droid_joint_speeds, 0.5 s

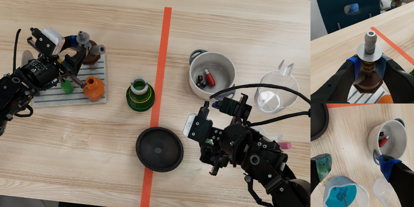R joints 8 51 -38 106 7 27 -31, 282 -118 129, 49 38 -78, 87 -23 43, 63. L joints -39 -41 68 49 -52 -22 -23, 428 173 139, 80 -53 -29, -55 -83 0, 19. Camera 58 -32 897, 31 4 -95, 12 -99 0

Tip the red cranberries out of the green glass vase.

[0.24, -0.44, -0.08, -0.60, 0.23, 0.06, 0.42, 0.31, 0.00, 0.00, 0.00, 0.00, 0.00, 0.00, 0.00, 0.96]
